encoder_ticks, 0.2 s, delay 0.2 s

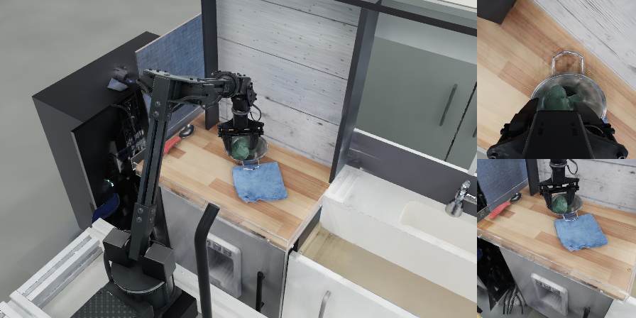R joints 11 30 -2 1 60 -30, 385 75 38, 0 0 -100, 63 -78 0, 43. Camera -265 -367 708, 61 42 -67, 57 -82 0
2175,2393,2030,2063,2730,1707,43

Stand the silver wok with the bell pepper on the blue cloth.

2140,2302,2070,2062,2779,1650,44
